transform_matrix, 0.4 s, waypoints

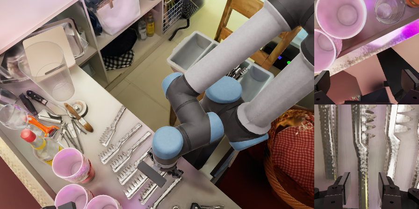R 14 -162 88, 0 0 -100, 100 -1 0, 34. L 65 160 319, -1 1 -100, -86 50 1, 85. Camera -89 10 960, 28 -36 -89, -79 -62 0
right matrix: 0.010 1.000 -0.004 0.014 1.000 -0.010 -0.003 -0.162 -0.003 -0.004 -1.000 0.088; gripper: 0.034
left matrix: -0.505 -0.863 -0.006 0.065 -0.863 0.505 0.006 0.160 -0.002 0.008 -1.000 0.319; gripper: 0.085

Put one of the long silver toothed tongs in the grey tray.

right matrix: 0.017 1.000 -0.002 0.012 1.000 -0.017 0.002 -0.162 0.002 -0.002 -1.000 0.040; gripper: 0.031
left matrix: -0.505 -0.863 -0.006 0.065 -0.863 0.505 0.007 0.160 -0.003 0.009 -1.000 0.318
